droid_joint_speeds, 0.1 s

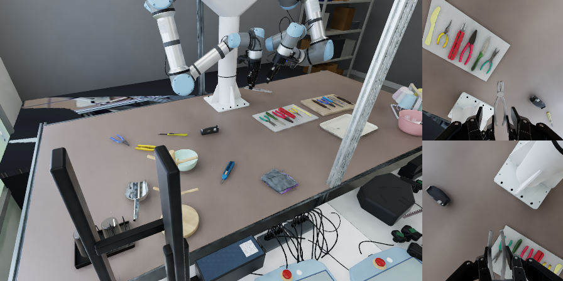R joints 21 -39 113 -123 103 -139, 309 -8 239, 0 0 -100, -56 83 0, 38. L joints -41 -140 -107 -61 -137 -91, 383 56 291, -28 -17 -95, 53 -85 0, 58. Camera 1445 -870 789, -74 38 -56, 45 89 0

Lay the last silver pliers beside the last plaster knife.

[0.00, 0.00, 0.00, 0.00, 0.00, 0.00, 0.99, -0.01, -0.03, 0.03, 0.06, 0.00, 0.04, 0.34]
